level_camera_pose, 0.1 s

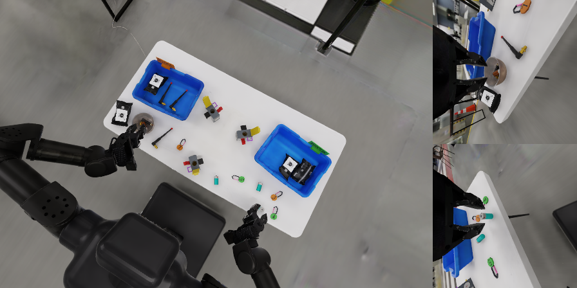R 209 1096 -134, 42 87 27, -54 0 84, 42. L -388 1060 276, 1 75 67, -100 1 1, 34. Camera 1152, 0 98 17, 100 0 0
R552774217542587527446500584042 L403765319501575567400501501034

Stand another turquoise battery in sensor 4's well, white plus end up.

R553776217542586527446500584044 L403765319501575567400501501033
